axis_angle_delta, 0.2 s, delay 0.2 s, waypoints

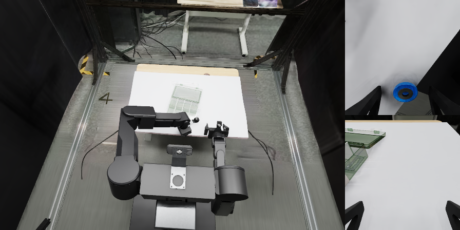R 439 -231 57, 92 1 -39, 1 -100 1, 99. L 399 -30 14, -4 -2 -100, -89 -46 4, 60. Camera -166 17 1251, 48 2 -87, 5 -100 1

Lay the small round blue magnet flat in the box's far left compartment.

right position: -0.2 0.2 -0.3
left position: 0.0 0.0 -0.1; rotation: -0.49 0.86 0.14 0.3; gripper: 2.0
